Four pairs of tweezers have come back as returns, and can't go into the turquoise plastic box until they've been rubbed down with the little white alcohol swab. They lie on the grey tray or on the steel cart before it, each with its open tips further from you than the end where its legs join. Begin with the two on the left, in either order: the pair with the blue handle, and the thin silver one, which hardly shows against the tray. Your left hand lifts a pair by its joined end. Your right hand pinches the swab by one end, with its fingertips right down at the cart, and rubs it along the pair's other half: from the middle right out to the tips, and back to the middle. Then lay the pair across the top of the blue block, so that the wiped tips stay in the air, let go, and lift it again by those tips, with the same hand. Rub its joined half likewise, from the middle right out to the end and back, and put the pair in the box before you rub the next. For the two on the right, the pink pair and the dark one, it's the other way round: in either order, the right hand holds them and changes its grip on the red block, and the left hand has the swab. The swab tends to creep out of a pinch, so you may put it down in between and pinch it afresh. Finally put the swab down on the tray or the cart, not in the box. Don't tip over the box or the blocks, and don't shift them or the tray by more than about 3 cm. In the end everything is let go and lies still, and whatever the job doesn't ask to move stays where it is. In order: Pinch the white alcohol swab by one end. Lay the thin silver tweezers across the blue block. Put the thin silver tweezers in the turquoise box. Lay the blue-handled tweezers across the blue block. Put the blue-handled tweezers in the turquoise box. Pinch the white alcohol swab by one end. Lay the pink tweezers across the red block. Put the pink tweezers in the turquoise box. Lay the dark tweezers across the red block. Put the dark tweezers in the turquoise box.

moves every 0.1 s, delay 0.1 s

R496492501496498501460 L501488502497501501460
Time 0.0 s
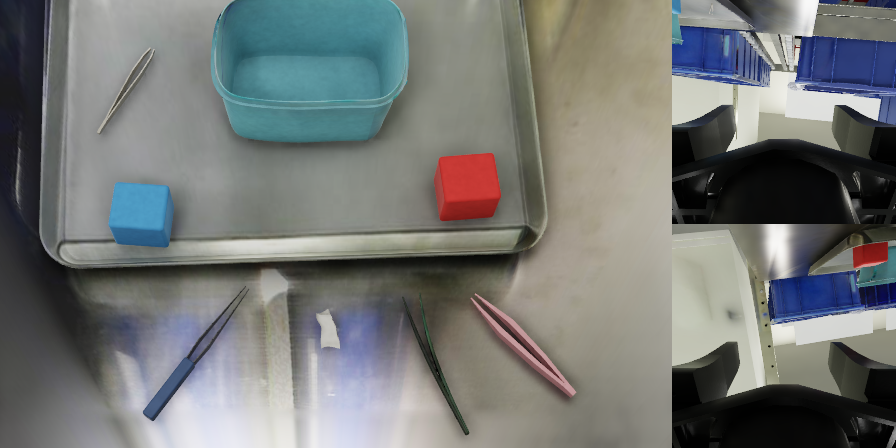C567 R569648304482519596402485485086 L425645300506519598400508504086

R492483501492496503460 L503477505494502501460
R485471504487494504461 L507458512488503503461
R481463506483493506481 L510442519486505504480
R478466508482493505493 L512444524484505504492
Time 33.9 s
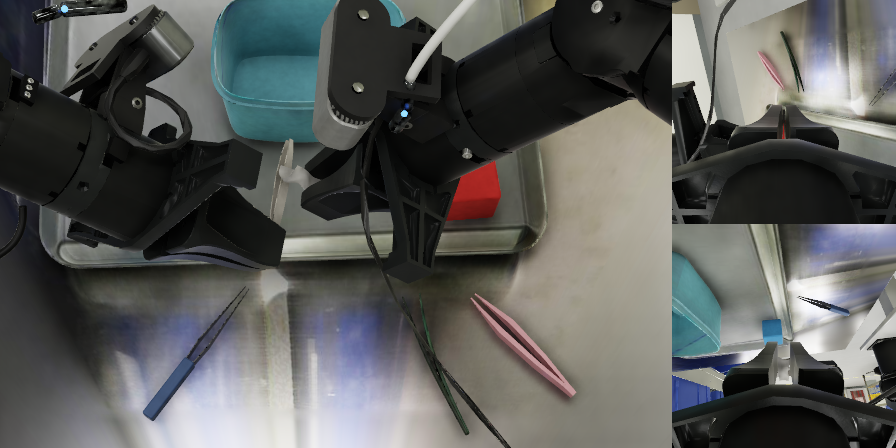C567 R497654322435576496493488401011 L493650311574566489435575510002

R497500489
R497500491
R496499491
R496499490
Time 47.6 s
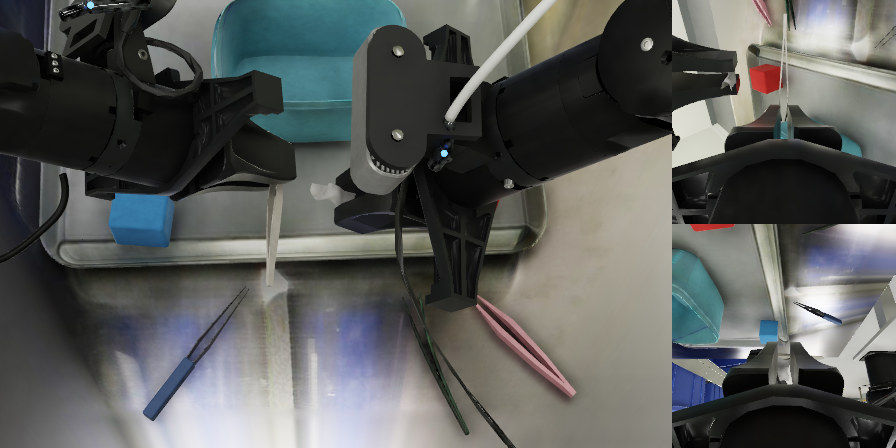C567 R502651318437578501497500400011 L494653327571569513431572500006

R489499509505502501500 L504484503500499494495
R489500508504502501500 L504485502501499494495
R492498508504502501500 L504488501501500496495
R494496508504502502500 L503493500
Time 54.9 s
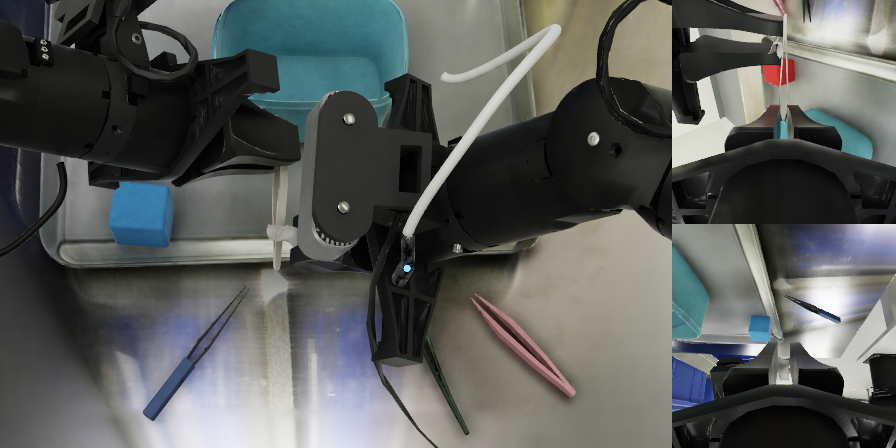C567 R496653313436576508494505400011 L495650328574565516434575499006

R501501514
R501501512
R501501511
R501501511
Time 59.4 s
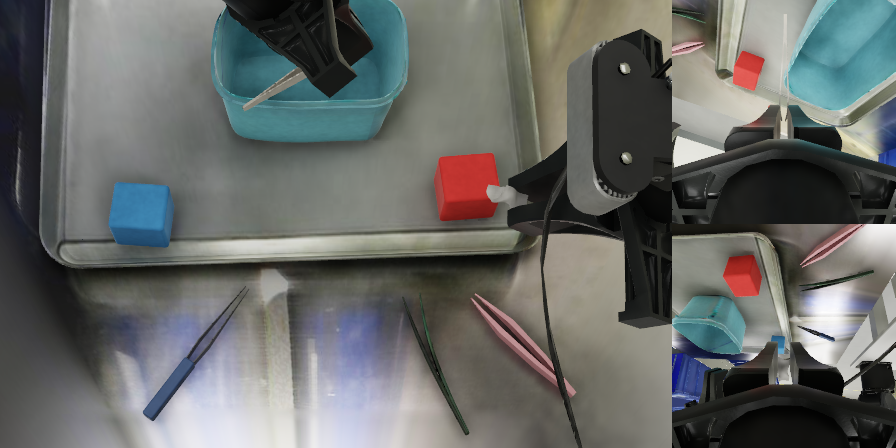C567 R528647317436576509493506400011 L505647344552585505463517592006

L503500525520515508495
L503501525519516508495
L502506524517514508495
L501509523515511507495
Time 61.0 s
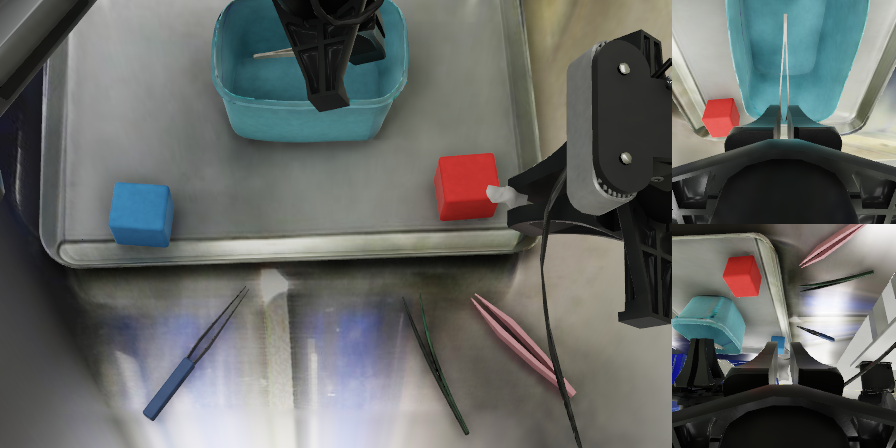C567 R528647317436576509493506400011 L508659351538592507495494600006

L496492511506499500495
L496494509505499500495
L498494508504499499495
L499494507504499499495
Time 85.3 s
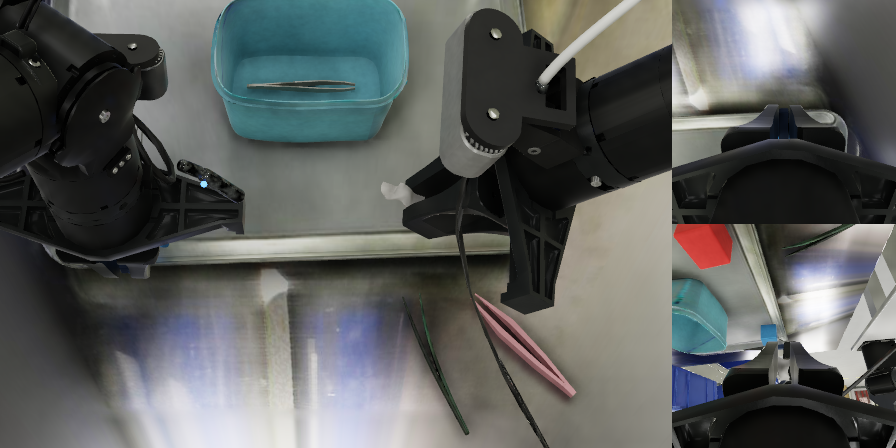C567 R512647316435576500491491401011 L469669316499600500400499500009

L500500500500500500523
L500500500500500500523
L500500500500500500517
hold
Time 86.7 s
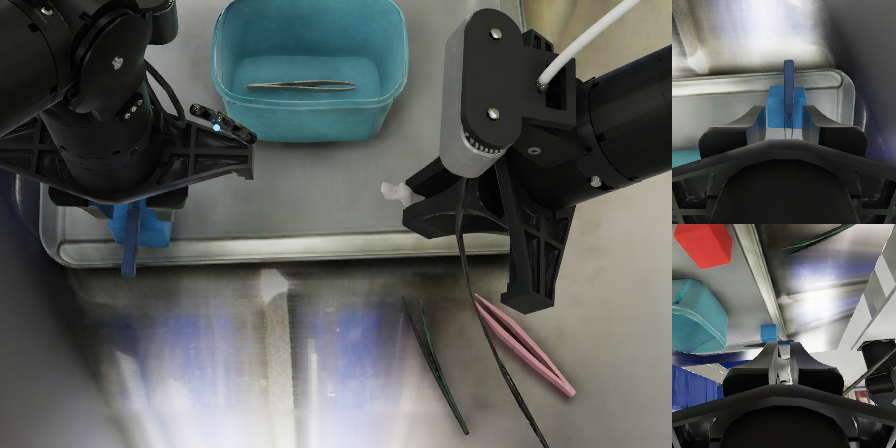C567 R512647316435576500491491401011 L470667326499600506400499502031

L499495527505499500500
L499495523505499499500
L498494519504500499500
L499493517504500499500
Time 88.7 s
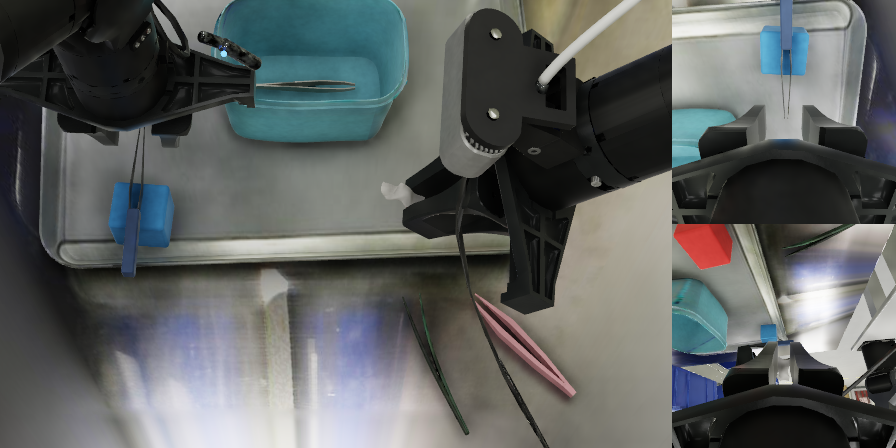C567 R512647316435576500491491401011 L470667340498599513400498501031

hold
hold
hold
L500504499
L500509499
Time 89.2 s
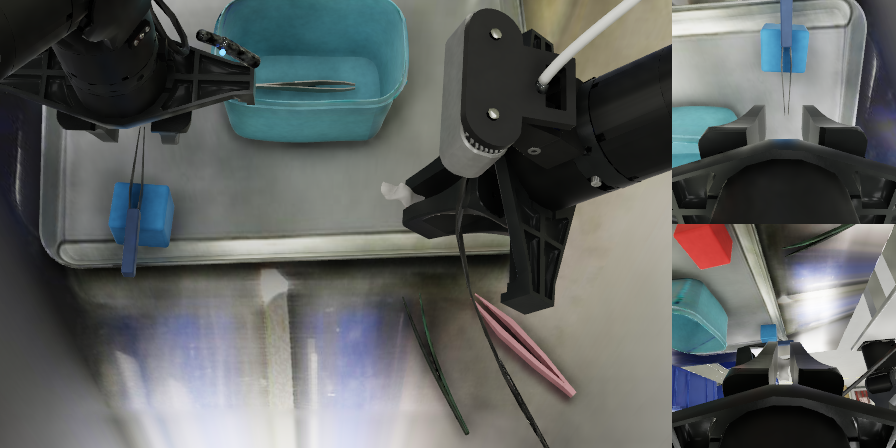C567 R512647316435576500491491401011 L470666340499599513400498501031

L499513499
L498516497
L498517496
L498518497498499501500
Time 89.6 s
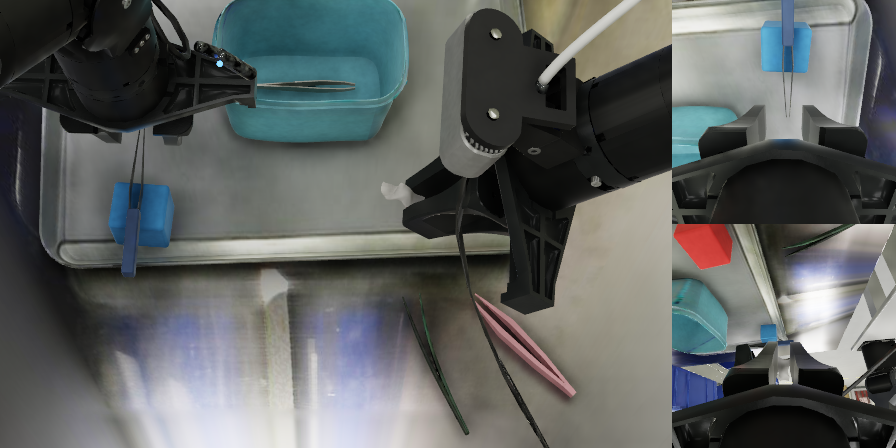C567 R512647316435576500491491401011 L470668340499599515400499502031

L499515497
L499512497
L498510496
L498509496
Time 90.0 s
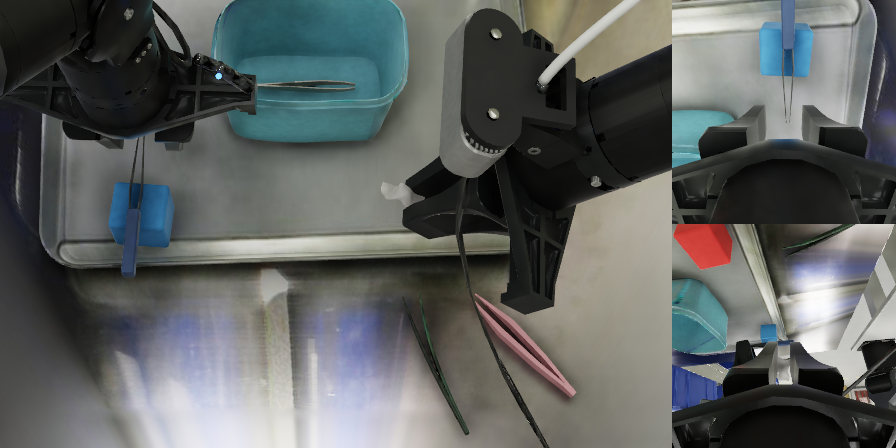C567 R512647316435576500491491401011 L470670341500599515400499502031

L498509496498499501468
L499507497498499501468
L499504498499500500483
L500502499499500500491
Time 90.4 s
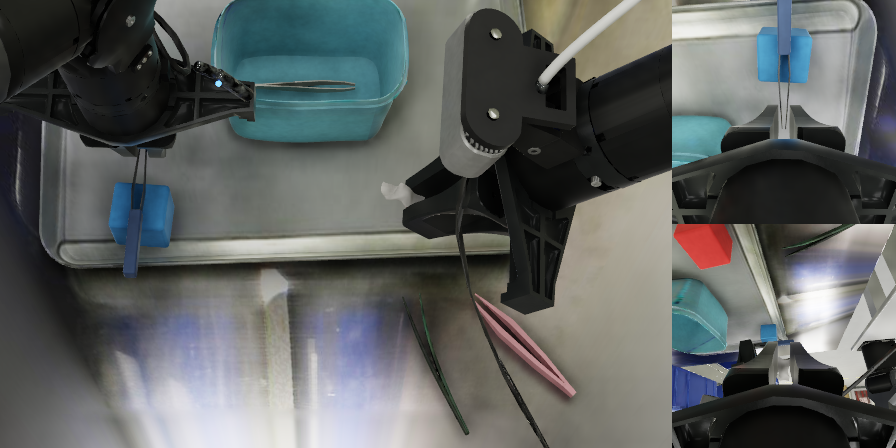C567 R512647316435576500491491401011 L470672340499599514400499501009

L500502499499500500491
L500502499499500500491
L501489498499500499491
L502477497499500498491
L509469495500500491491
L517463492500500483491
L523466492501500477491
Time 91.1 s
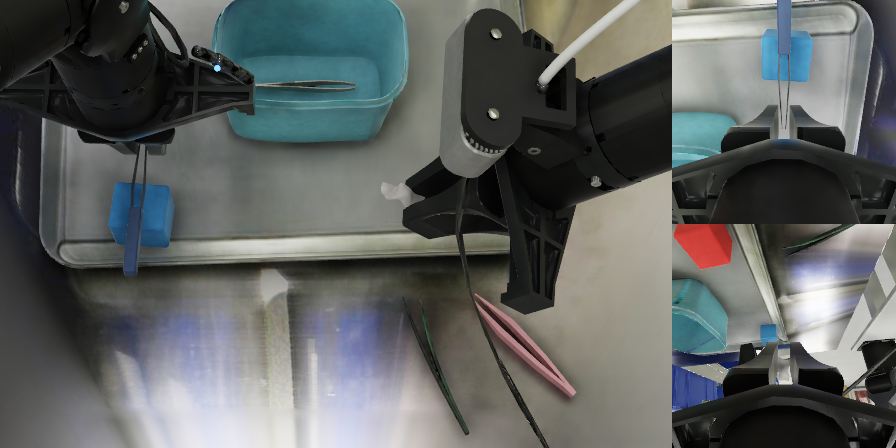C567 R512647316435576500491491401011 L471668339503599513400503500009

L526473491501501475491
L528479491501501474491
L529479492502500474491
L530478493502500473491
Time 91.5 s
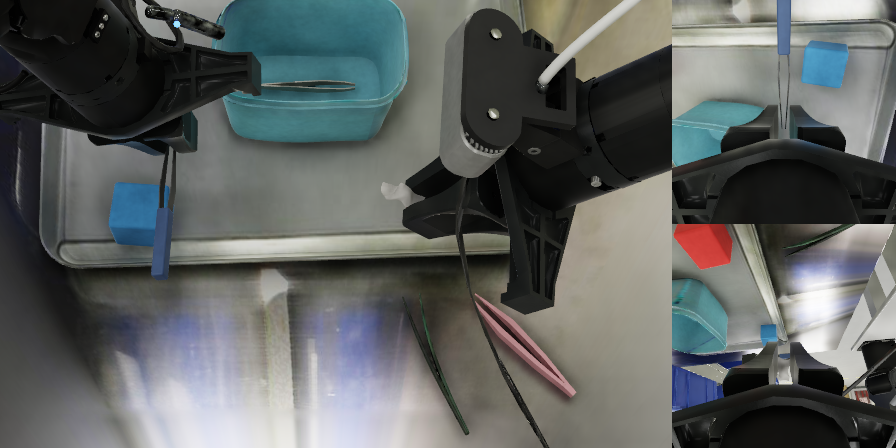C567 R512647316435576500491491401011 L477661335527596511404527500009

L531477494502499473491
L531476494502499472491
L531475495502499472491
R491499504504499499500 L530475495502499473491
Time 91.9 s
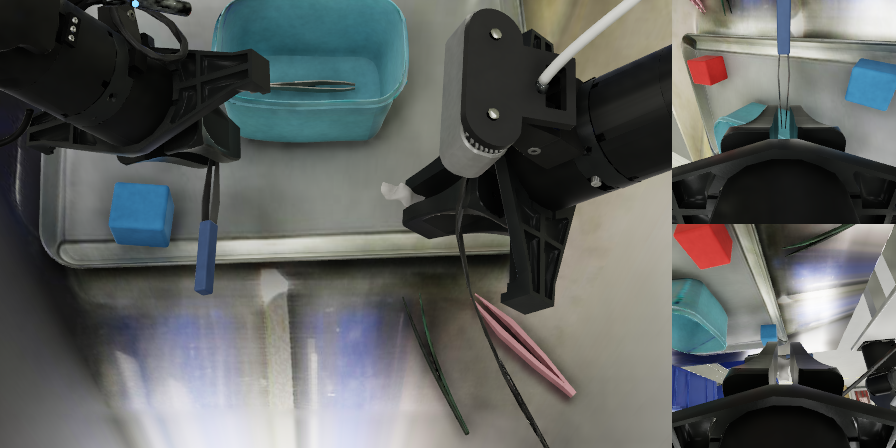C567 R512647316435576500491491401011 L485657332551586511414551499010

R482497508507498499500 L529475496502498473491
R476499512509497499500 L523477497502498479491
R475502514508499499500 L517480500502498484491
R478504514507500499500 L513482501501498488491
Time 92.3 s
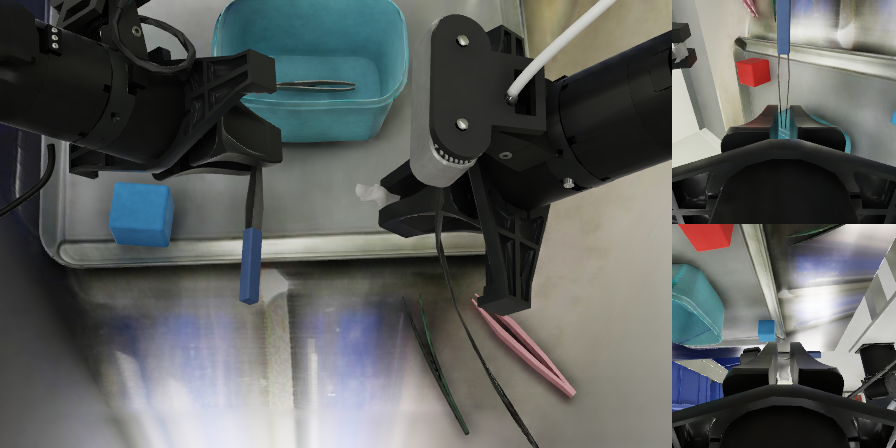C567 R508647317435576500495496400011 L492654330568572512427568499010

R481504513506501499500 L510483500500499490491
R484502512506501500500 L510484499500499491491
R489500511505501500500 L509485499500499492491
R491500510504501500500 L508485499500499493491
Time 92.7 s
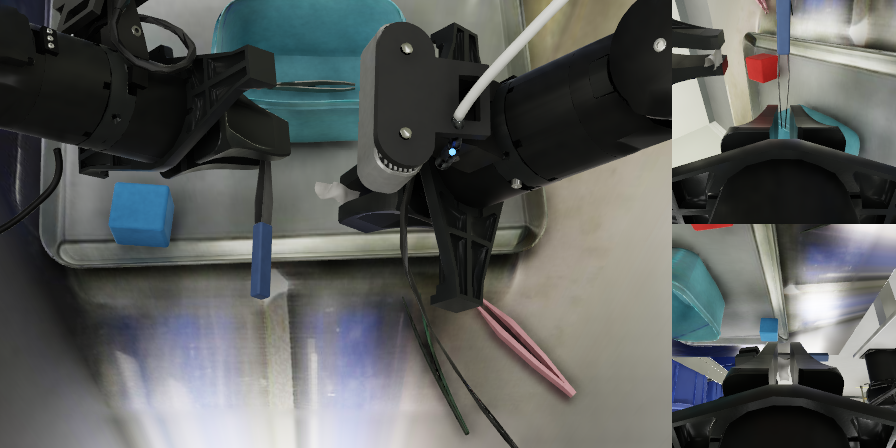C567 R503649318436577502496500400011 L493653330571569514430572500010

R491501509504501500500 L508485500500499494491
R491502509504501500500 L507485500500500494491
R491503509504502501500 L507485500499500494491
R491502508504502501500 L507487499499500495491
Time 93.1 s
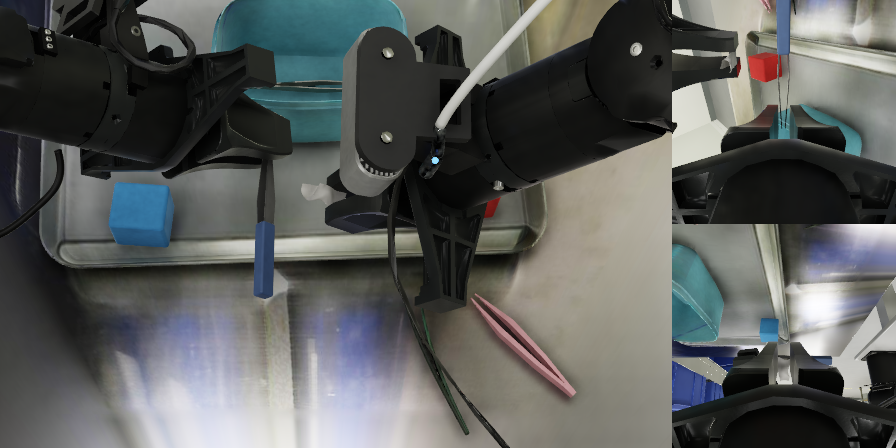C567 R501651319437577503497501400011 L493653331572568515431573499010

R493500508504501501500 L506490499500500496491
R495499506503501501500 L504493499
R496499506503501501500 L502496499
R496498506503502501500 L501499499
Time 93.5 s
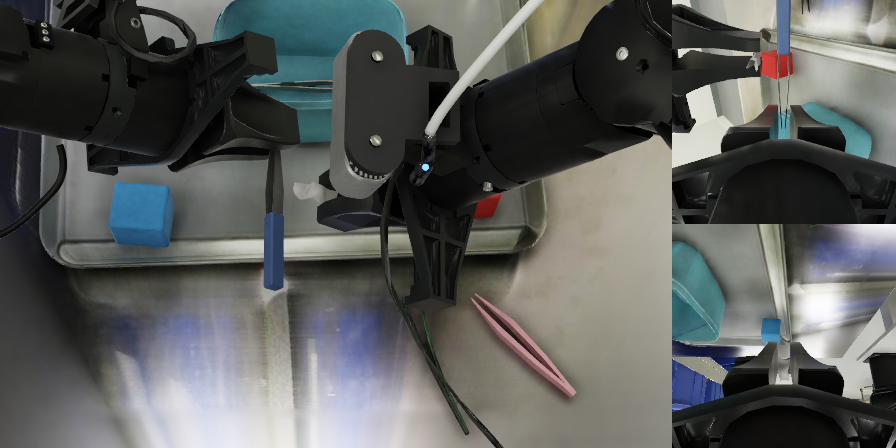C567 R500652319437577503497502400011 L494650331574565516434575498010

R496498506502502501500
R497498505
R497499504
R498498503
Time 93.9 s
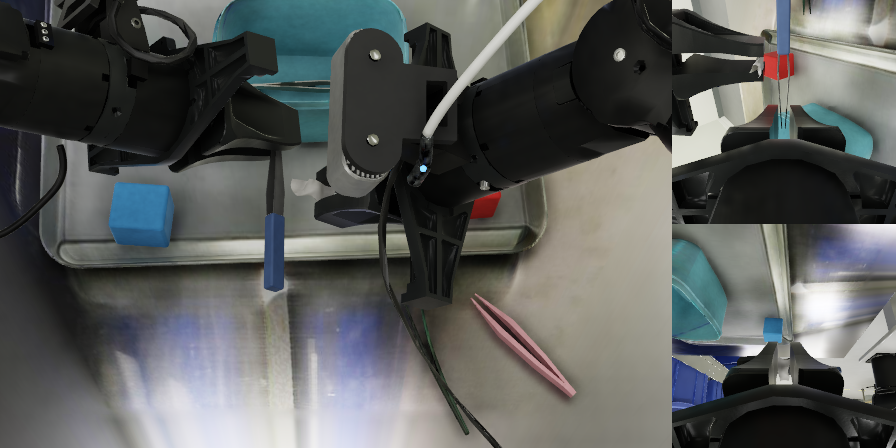C567 R499652320436577505496503400011 L494650331574565515434575499010

R499498502
R499498502
R499499501
R499499501
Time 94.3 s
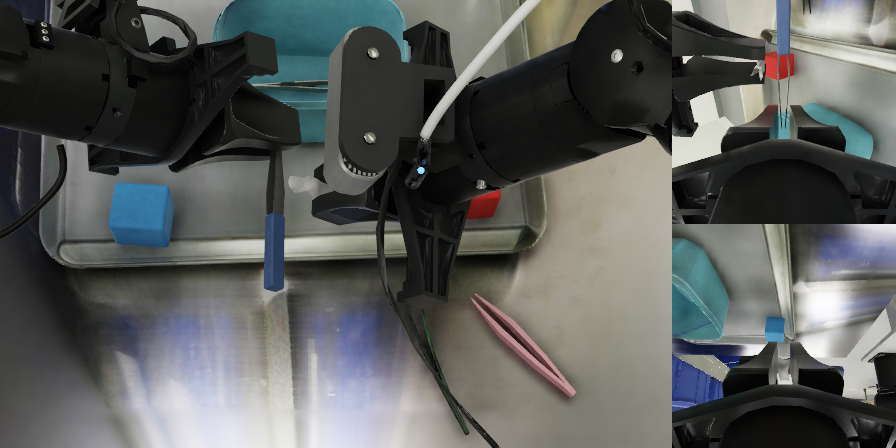C567 R499652320436577506495503400011 L494650331574565515434575499010

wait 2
R497502500
R494505500
R491508500
R491510500
R493508500
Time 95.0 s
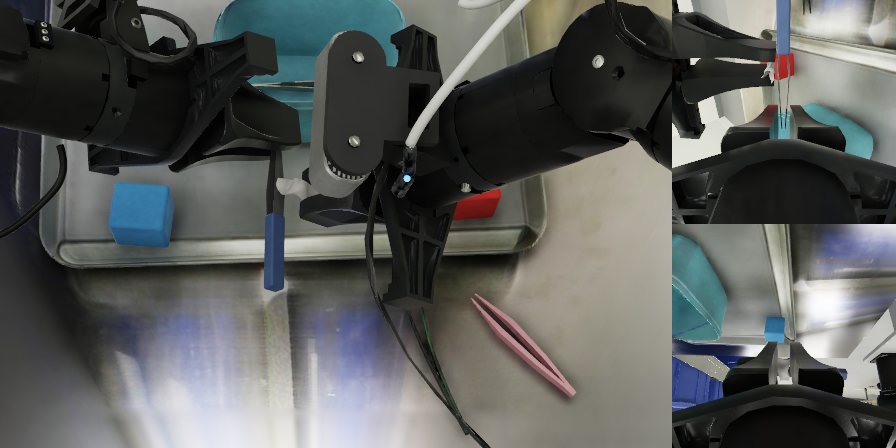C567 R497653320436577506495504400011 L494650331574565516434575499010

R496505499
R498505498 L502499498
R499504498 L502499498
R499505491 L502499498
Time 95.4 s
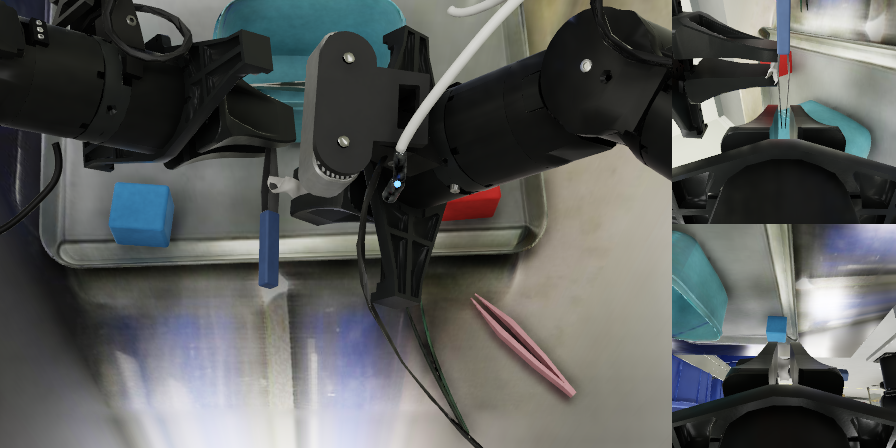C567 R496654321436576507494504400011 L494650331574565516434575499010

R499506485 L502499498
R500506479 L502499498
R501505474 L503499499
R502505471498498499500 L502498501
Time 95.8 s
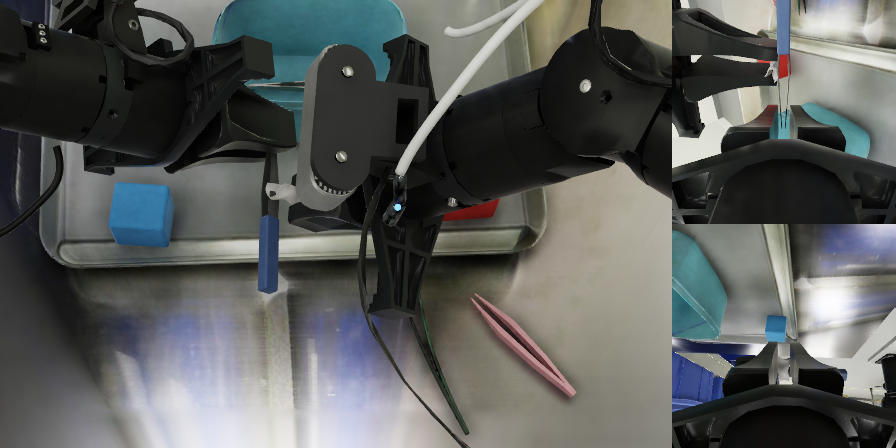C567 R496654319435576509493506400011 L494651330574566515433575500010

R503506470497497499500 L500498502
R503506477497498498500 L500498502
R503506480498498498500 L500498502
R504505481 L500498502
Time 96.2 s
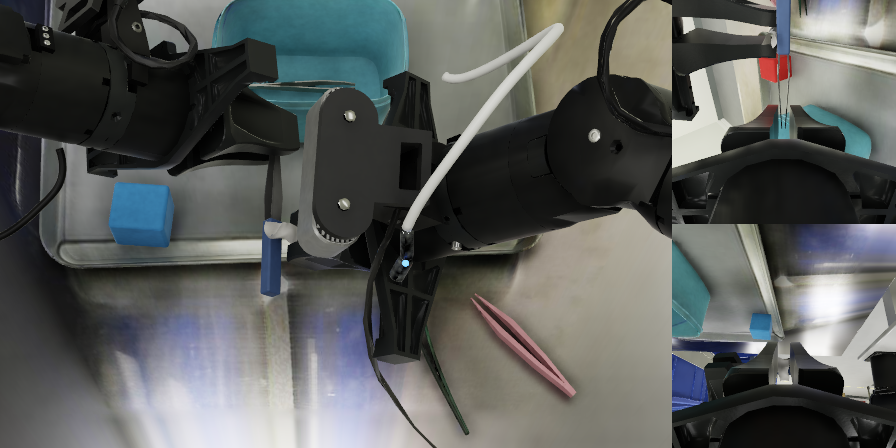C567 R496653313435575508494506400011 L494651330574566515433575500009

R505506481499498498500 L500498502
R505506484498498498500 L499499502
R505507486498498497500
R505507485498498497500
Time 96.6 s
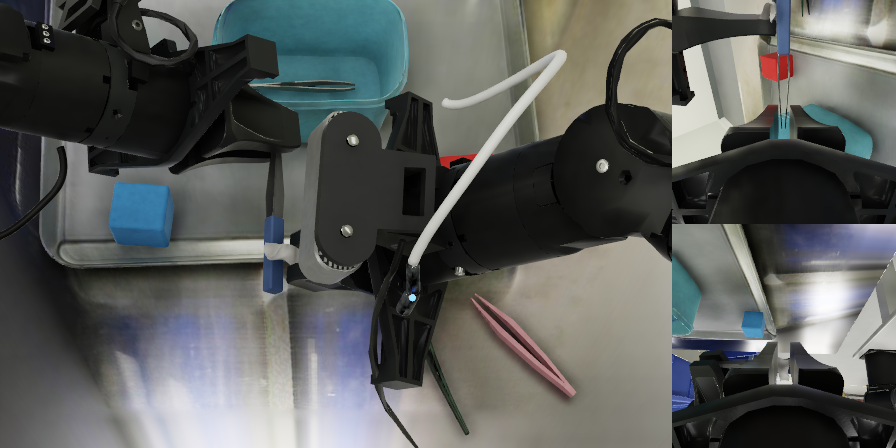C567 R496653310434575508494505400011 L494650330574565515434575499009

R505507484499498497500
R505507485499498497500
R505508489499498497500
R505508492500498497500
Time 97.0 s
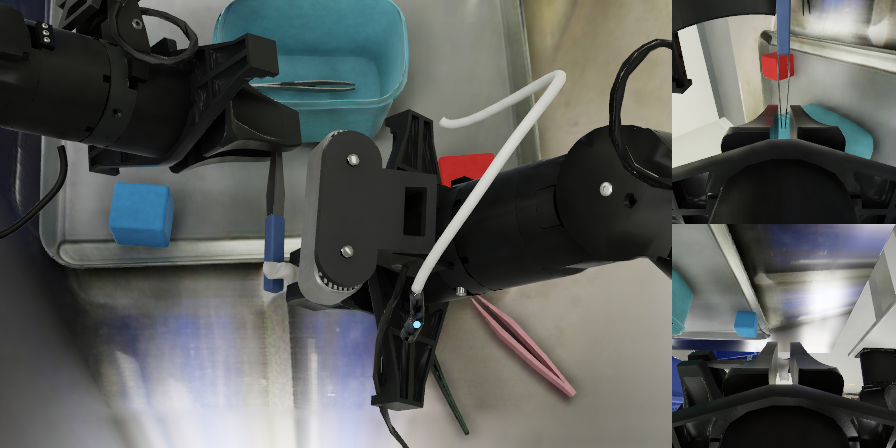C567 R496652306434575507494504400011 L495650330574565515434575499009

R505507494500498497500
R505507495500498497500
R500500500500500500500
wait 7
R500500497500499499500
R500501495500498497500
R500501495500498497500
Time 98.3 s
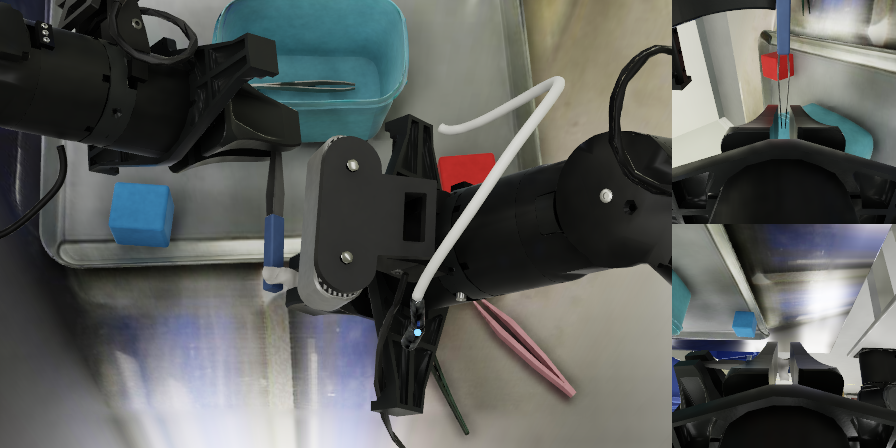C567 R495652306434575507494504400011 L494650330574565515434575500009

R501500497
R501500498
R501500497
R500500500500500500500
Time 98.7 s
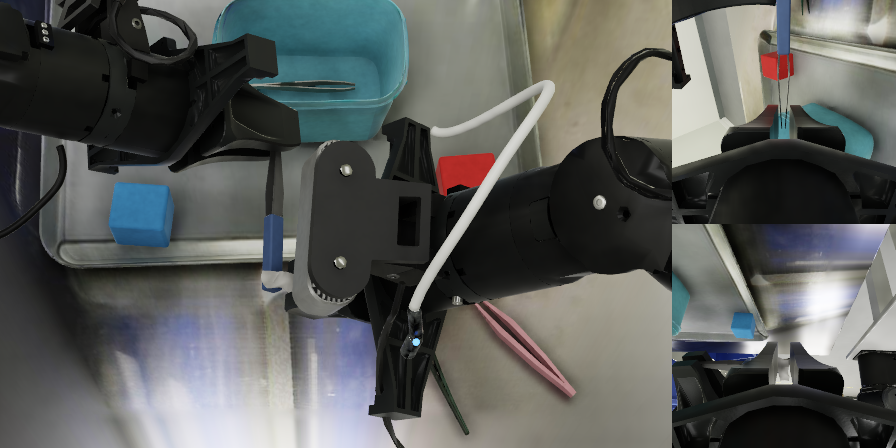C567 R495653305435576507494504400011 L494650331574565515434575500009

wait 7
R500500506
R501501513500499499500
R501501518
R502502521
R502502524 L502500498
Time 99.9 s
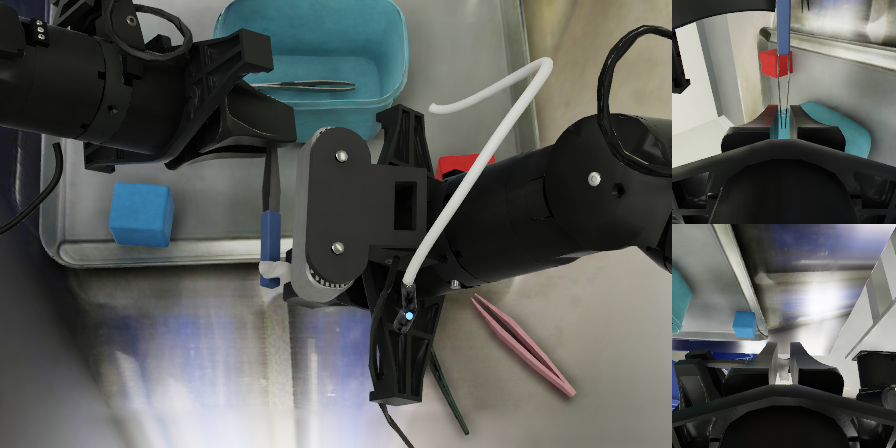C567 R495652308436576506496505400011 L494650331574565516434575498009

R502502523 L502500498
R502502517 L502500498
R502501515 L502500498
R502501514 L502500499
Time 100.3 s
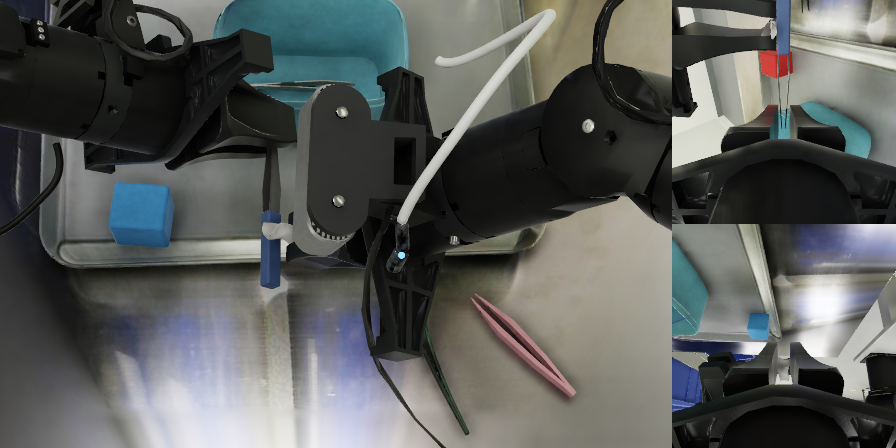C567 R495653313436577506496505400011 L494650331574565516434575498009

R501500514
R501500512
R501500511
R501500511
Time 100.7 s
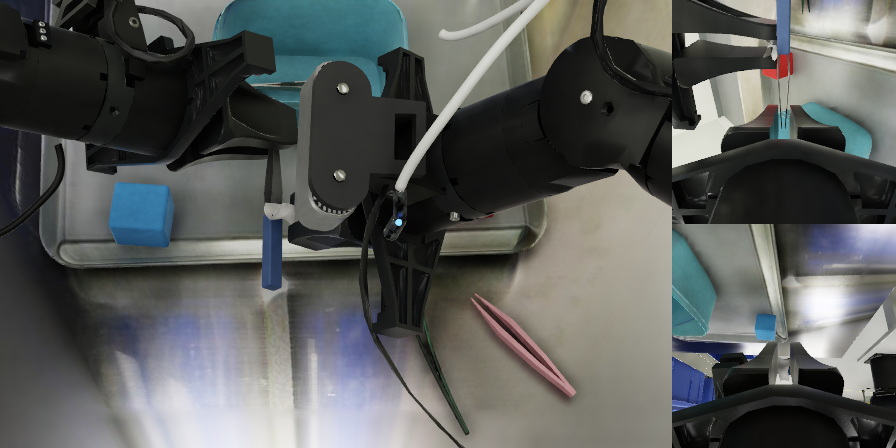C567 R496653317436577506497505400011 L494650331574565516434575499009

R501500512
R501500511
R501500508
R501499506
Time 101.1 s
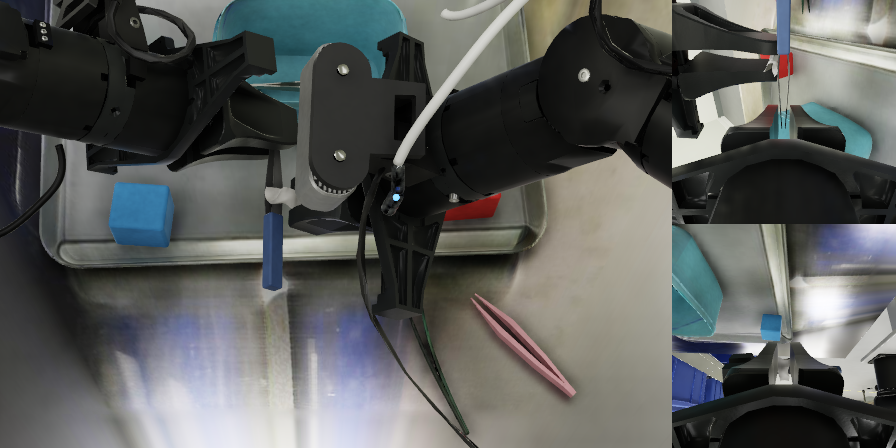C567 R496653319436577506497505400011 L494650331574565516434575499009

R501499505
R501499504
R500500500500500500500
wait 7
R507495498499503499500
R513490496497506498500
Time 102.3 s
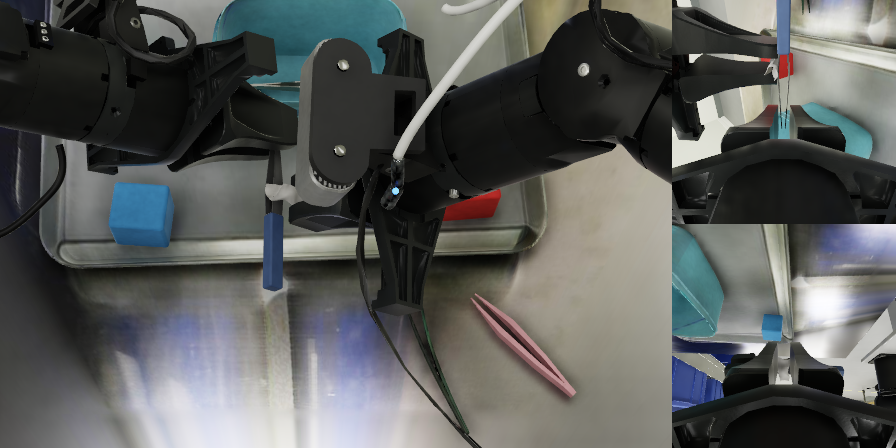C567 R496653319436577506496505400011 L494650331574565516434575499009

R516491494494513495500 L501495502502503501491
R518494492492518493500 L500492504505506503491
R516498491491521492500 L501493507509511505491
R514501489491521492500 L502497509512515507491
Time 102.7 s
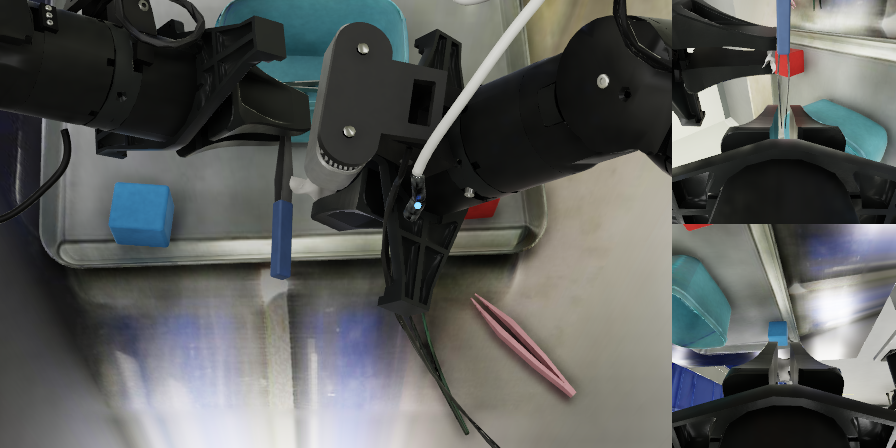C567 R500651319441580509485500401011 L496647331575564515435576502010

R512504489491521492500 L503502511515517509491
R512505490492522491500 L503505512516517509491
R510506491492522491500 L502506512516517509491
R509506492493522491500 L502506513517517509491
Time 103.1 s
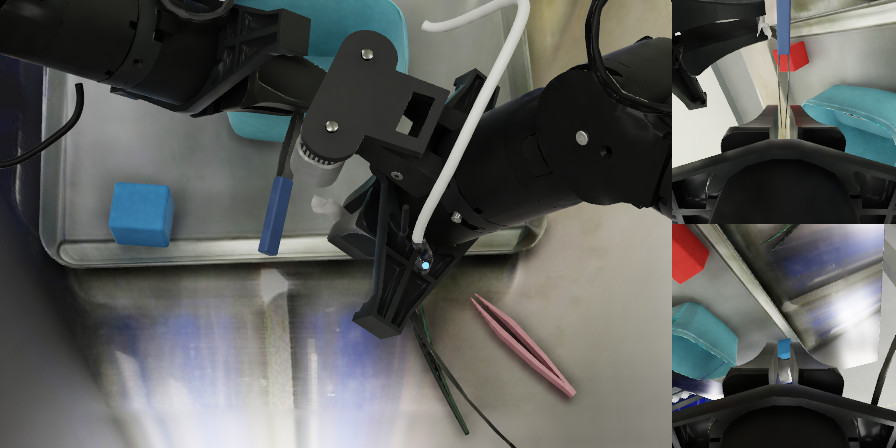C567 R503653315453588512458490410011 L499644335574566511433570527010

R507506494493522492500 L502506514517518509491
R505505496494522492500 L503506515517518509491
R502507497494522491500 L502505515517517508491
R501510497494521490500 L502505515518517508491
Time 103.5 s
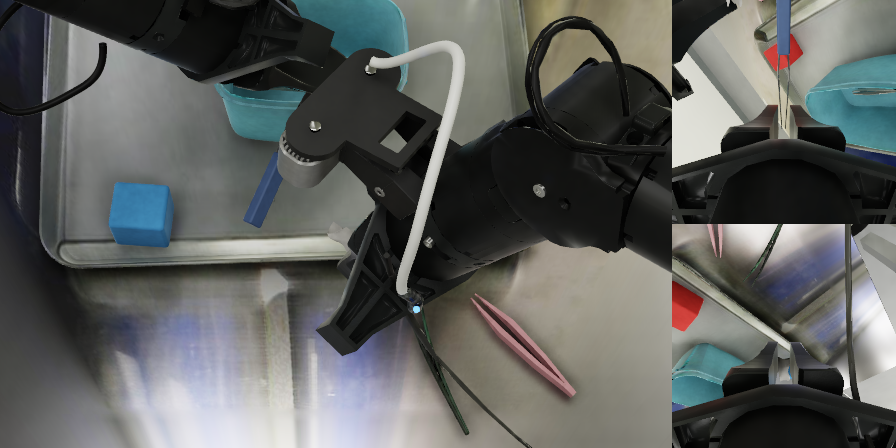C567 R505656311465593512436486425011 L502645338571570507437559551010

R500513497494521490500 L502504516518516508491
R499514497494521490500 L503503516518516508491
R497515497495521490500 L503502517518516508491
R496515497495521490500 L502502517519517507491
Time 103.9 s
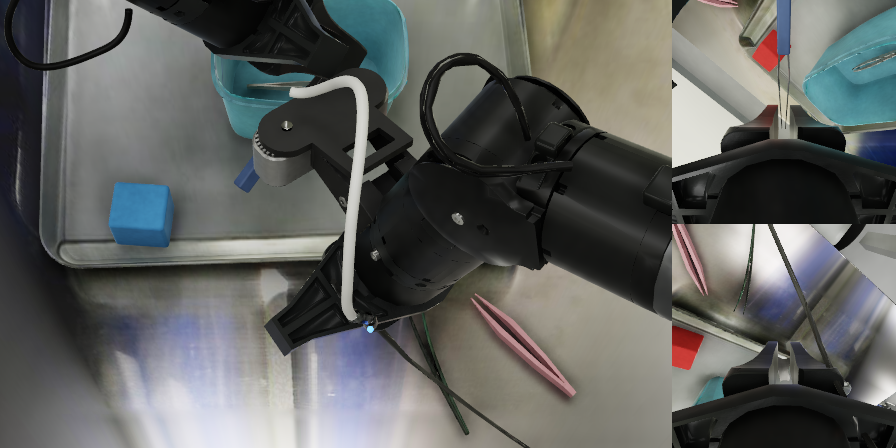C567 R505660308477597509420486442011 L504646341568573505445546569010

R496517497495521490500 L503501517519517507491
R497517497494521489500 L503500517519517507491
R497522497495519489500 L503499518519516507491
R499525498496517490500 L502499517518514507491
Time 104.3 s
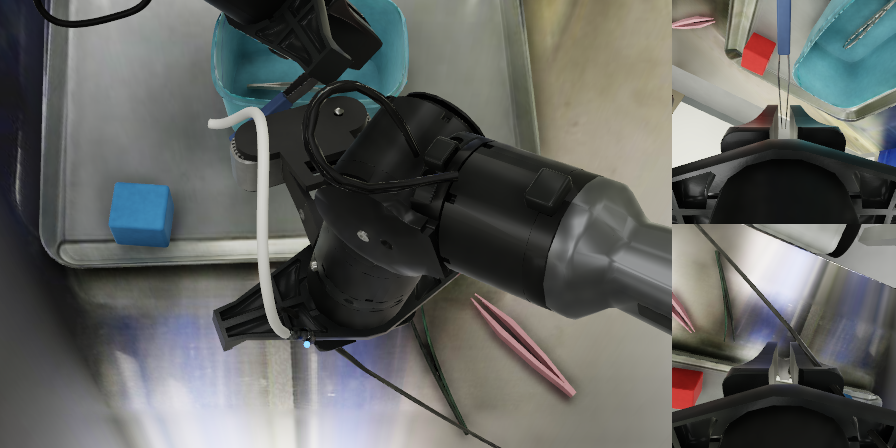C567 R502667304490599502406491468011 L507647344563577502462529588010

R501520499498512492500 L500498515515510505491
R503516502500506495500 L500498515514510504491
R503513504502502497500 L500498516514510504491
R504512504503500498500 L500498516514509504491
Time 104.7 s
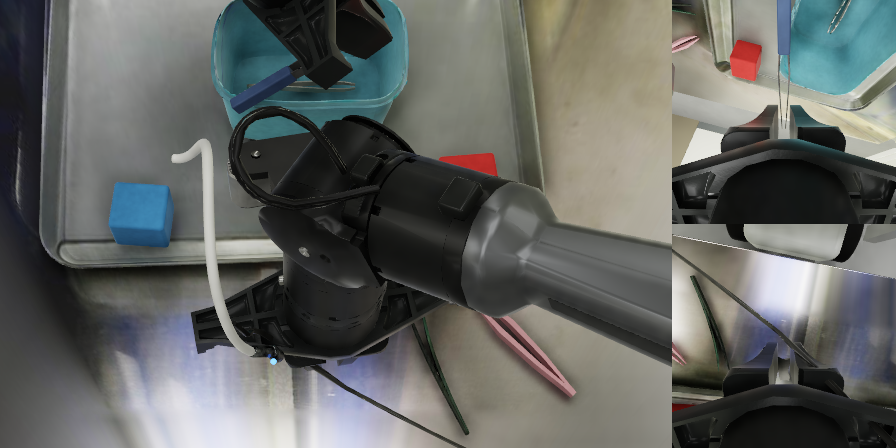C567 R501675303497600497402496482011 L508648346560580502473517595010

R504508504503500498500 L500499516514509504491
R506504503503499498500 L500499516514509504491
R506501503503499498500 L500499516514509504491
R506500503503498498500 L499498514511505503491
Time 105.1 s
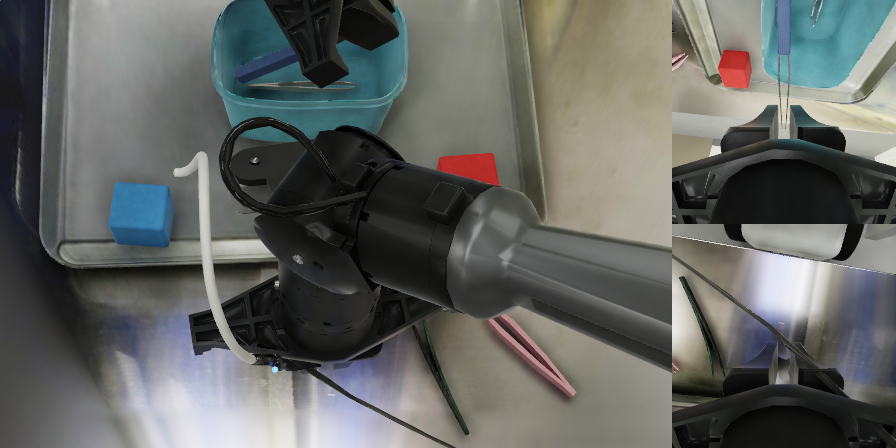C567 R500678303497600497401496484011 L510649349557582503487506599010

R506499503503498498500 L498499512509503503491
R506499503503498498500 L497500512508502502491
R506499503503498498500 L497501513508503502491
R504498503 L497498512507501501491
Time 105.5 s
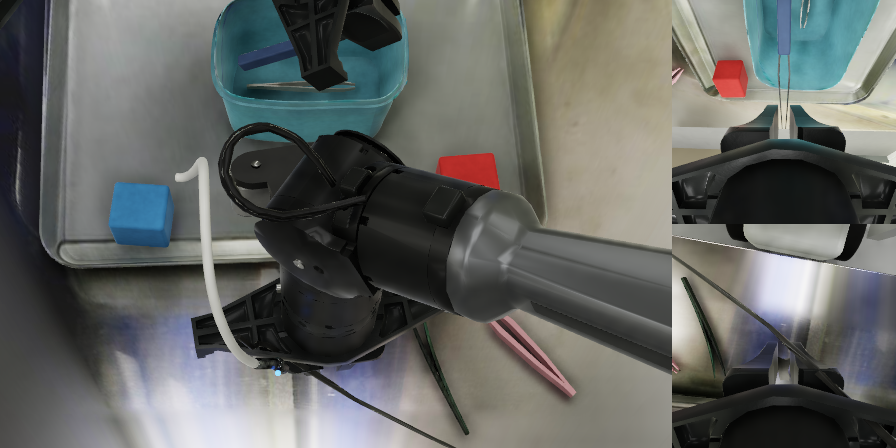C567 R501678303498600498402498483011 L511652350555584502494501600010

R502497503 L497495511506500501491
R501497502 L496493510506499500491
L496492510506498500491
L496492510506498500491
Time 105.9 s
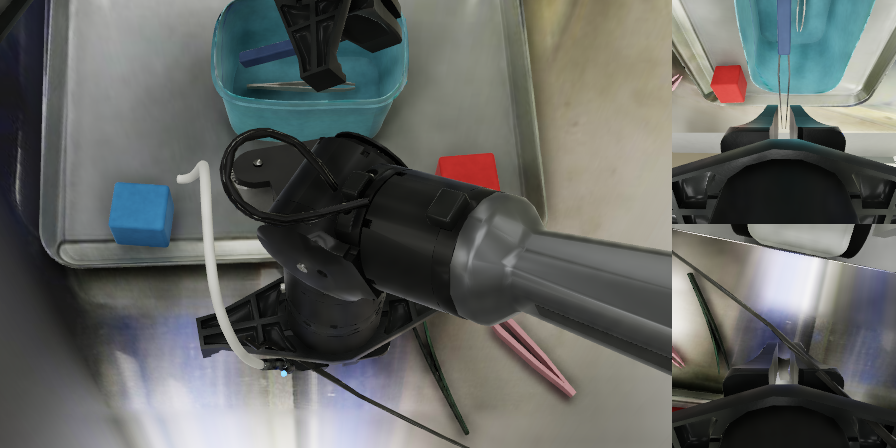C567 R502678303499600500402499482011 L511653350554584502496501600010

L496492510506498500491
L497493509505498499491
L498493507505498499491
L498494505503499499491
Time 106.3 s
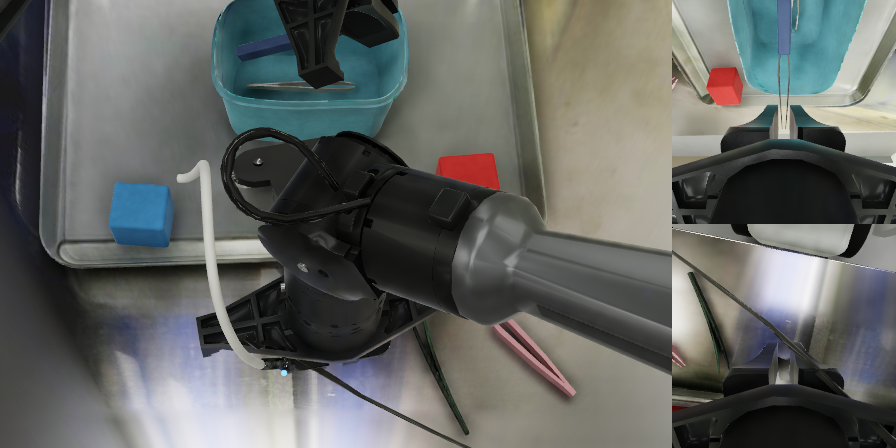C567 R502678304499600500402499482011 L510653351553585504496498600010

L498497503
L499499502
hold
R500504499 L500509501499500501491
R500508499 L500519501498500503491
R499510500499501500500 L500530502497501505491
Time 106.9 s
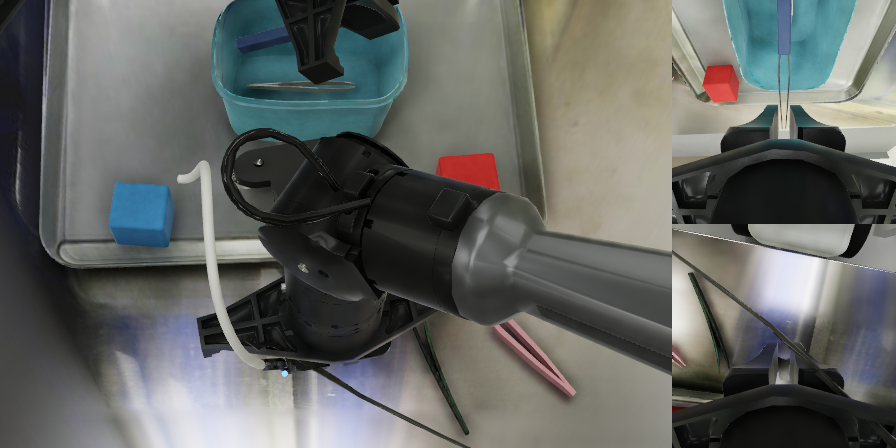C567 R502678303499600500402499482011 L510652352554584506495496600010

R499512500 L499539502496501506491
R499510500 L500539502496501505491
R499508499 L501533501498501503491
R499505499 L502527499
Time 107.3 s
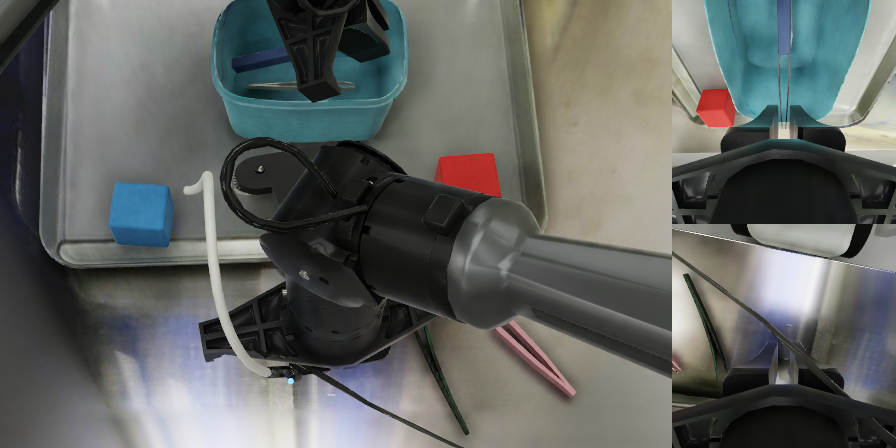C567 R502680303499600500402499482011 L509661353549587503496499600010

R499505499 L502524498
R499505499 L502518497
R499504499 L503513496
R499503499499500500522 L503509496498501500514
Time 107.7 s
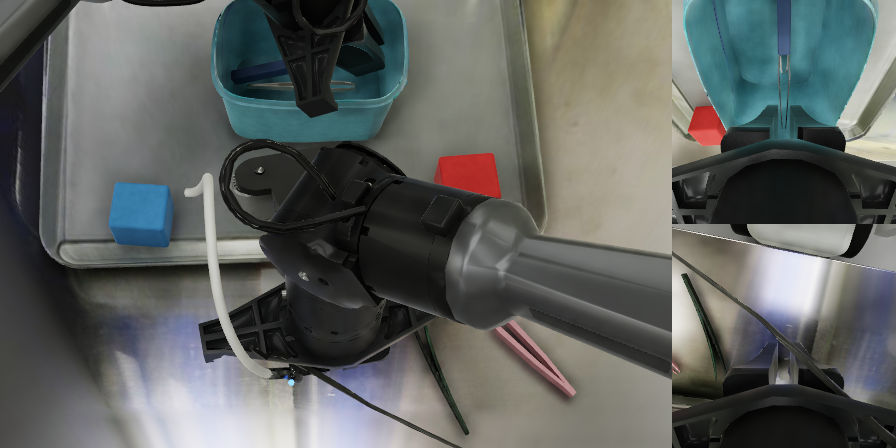C567 R502680303499600500402499482011 L509667354549587504496497600010

R499502499499500500522 L503507495497501500511
R499501499499500501513 L503507495497501500508
L503507495
L502505496
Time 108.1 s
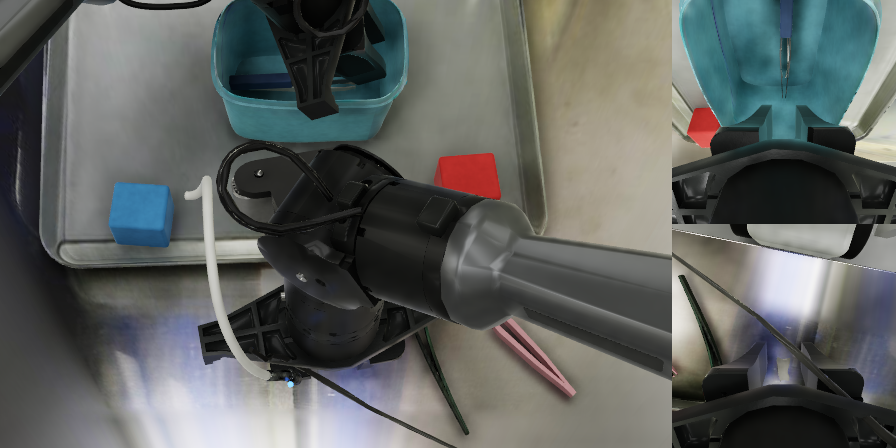C567 R502681303499600499402499482032 L509667354549587504496498600020

L502503496
R505488500500498500500 L501488497500500499512
R510476500501497500500 L500474497501500498512
R523473498501493500500 L499465494501496497506
